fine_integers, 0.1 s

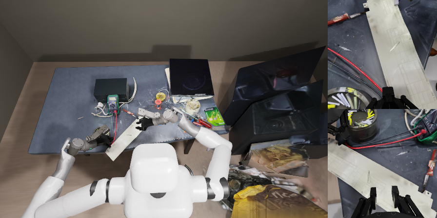R 411 127 109, 7 80 -60, 100 -9 0, 26. L 339 288 71, 43 -56 -71, -78 -62 1, 0. Camera -86 -1 1211, 49 -3 -87, -3 -100 2
41059,12732,10942,-17514,-15981,-8733,2609,33870,28778,7143,23685,-11428,9673,0

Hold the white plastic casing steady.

41059,12732,10943,-17514,-15981,-8733,2567,34192,28924,7521,23645,-11481,9766,0
